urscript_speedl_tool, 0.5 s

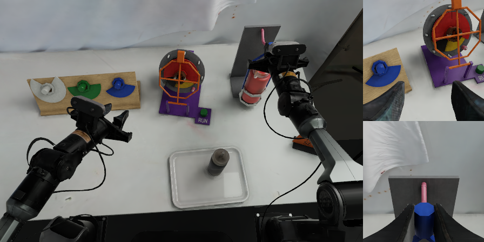R 261 574 500, -4 22 97, 100 0 5, 18. L -180 593 299, 35 51 79, 92 0 -40, 46. Camera 871, -1 91 42, 100 1 0

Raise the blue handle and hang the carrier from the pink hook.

speedl(in_tool([-0.003, 0.000, 0.001, 0.00, -0.01, 0.00]), a=5) # right
rq_move(249) # right
speedl(in_tool([0.000, 0.000, 0.000, 0.00, 0.00, 0.00]), a=5) # left
rq_move(137) # left
